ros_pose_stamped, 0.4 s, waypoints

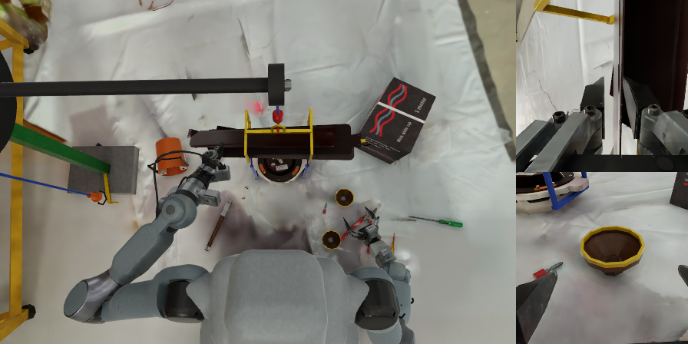R 244 -316 72, 83 41 -38, 45 -89 1, 101. L 430 188 469, 78 -29 -55, -58 -3 -81, 16. Camera 127 -7 1591, 19 7 -98, 1 -100 -6
right_pose: {position: {x: 0.2442, y: -0.3163, z: 0.0717}, orientation: {x: -0.807, y: -0.194, z: -0.544, w: 0.126}}
right_gripper: {position: 0.1010}
left_pose: {position: {x: 0.4302, y: 0.1878, z: 0.4692}, orientation: {x: -0.583, y: 0.660, z: -0.418, w: 0.222}}
left_gripper: {position: 0.0157}

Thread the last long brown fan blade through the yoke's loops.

right_pose: {position: {x: 0.2441, y: -0.3165, z: 0.0717}, orientation: {x: -0.807, y: -0.194, z: -0.544, w: 0.125}}
left_pose: {position: {x: 0.4050, y: 0.1911, z: 0.4514}, orientation: {x: -0.570, y: 0.668, z: -0.435, w: 0.199}}
left_gripper: {position: 0.0164}
